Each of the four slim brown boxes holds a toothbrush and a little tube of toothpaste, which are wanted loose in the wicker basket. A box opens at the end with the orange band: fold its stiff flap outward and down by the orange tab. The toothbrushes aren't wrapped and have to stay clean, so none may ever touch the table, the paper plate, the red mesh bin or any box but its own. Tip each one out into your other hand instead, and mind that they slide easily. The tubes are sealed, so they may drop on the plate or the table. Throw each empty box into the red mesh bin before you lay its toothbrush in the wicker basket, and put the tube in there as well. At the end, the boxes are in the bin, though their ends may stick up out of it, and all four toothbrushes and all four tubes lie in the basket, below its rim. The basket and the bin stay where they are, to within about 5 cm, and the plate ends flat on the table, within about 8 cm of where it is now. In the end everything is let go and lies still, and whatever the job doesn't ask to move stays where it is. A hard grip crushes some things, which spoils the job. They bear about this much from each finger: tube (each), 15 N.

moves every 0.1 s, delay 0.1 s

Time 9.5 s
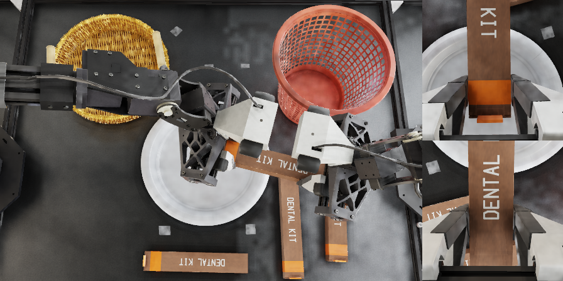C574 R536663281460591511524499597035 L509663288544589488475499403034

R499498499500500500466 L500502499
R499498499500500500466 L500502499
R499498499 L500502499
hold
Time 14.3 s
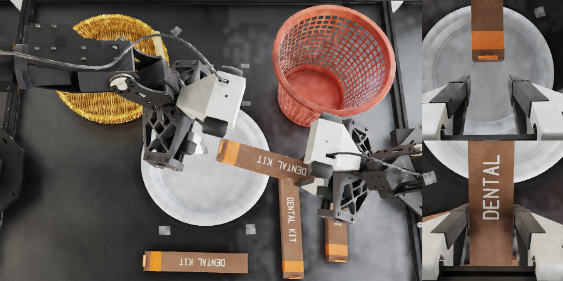C574 R535667281449585514524498597035 L498651290544589488475499403033

L510503498500500500486
L506501498
L504500497
L512504496
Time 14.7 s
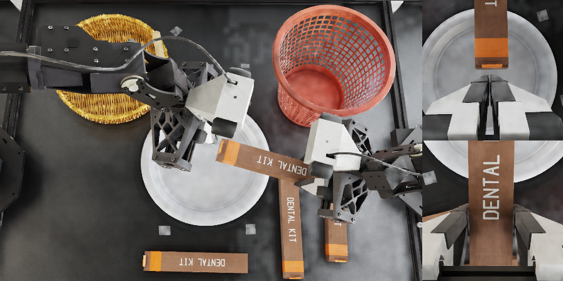C574 R535667281449585514524498597035 L500653291543589488475499403000

L519510494
L517513494
L512514495
L506510497
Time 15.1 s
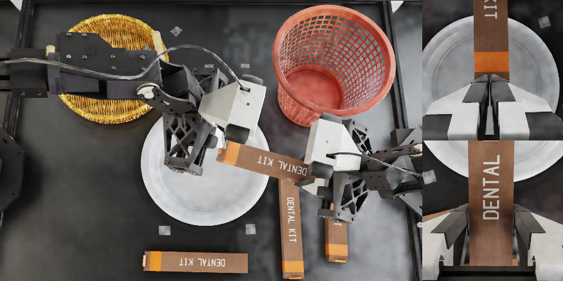C574 R536667281450585514524498597035 L504656290543589488475499403000

R498499499 L501507498
R498499499 L492504500
L485503502
L480502504
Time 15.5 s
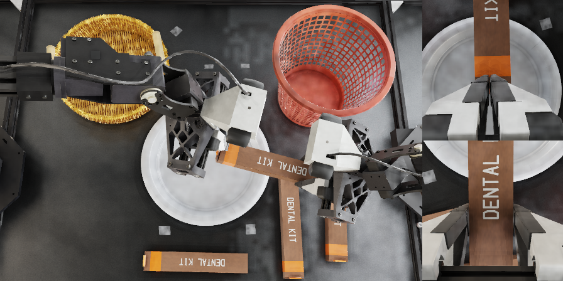C574 R536667281450585514524498597035 L504658290543589488475499403000

L478503506
L480509507
L482515507
L488522505
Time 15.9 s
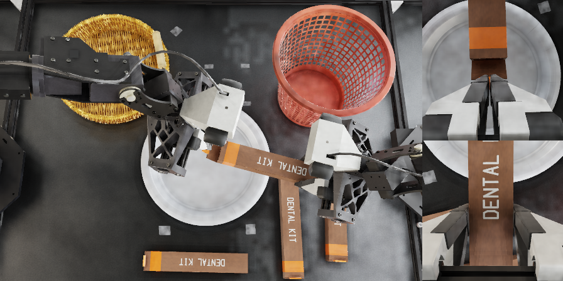C574 R536667281450585514524498597035 L497660291543589488474499403000

L493523503
L502522501
L507523499
L505518499
